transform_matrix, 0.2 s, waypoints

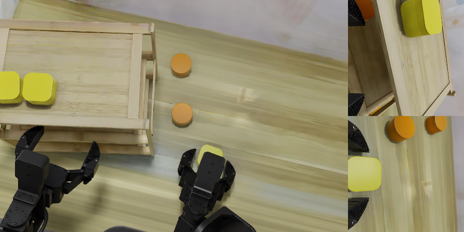R 284 -70 23, 63 -13 -77, -20 -98 0, 78. L 274 234 211, 81 -11 -57, -15 -99 -2, 105. Camera 158 -1 1207, 18 3 -98, 15 -99 0
right matrix: 0.751 -0.199 0.630 0.284 -0.150 -0.980 -0.130 -0.070 0.643 0.003 -0.766 0.023; gripper: 0.078
left matrix: 0.563 -0.149 0.813 0.274 -0.104 -0.989 -0.110 0.234 0.820 -0.023 -0.572 0.211; gripper: 0.105

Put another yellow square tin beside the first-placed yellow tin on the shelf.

right matrix: 0.750 -0.199 0.630 0.286 -0.152 -0.980 -0.129 -0.070 0.643 0.001 -0.765 0.021; gripper: 0.077
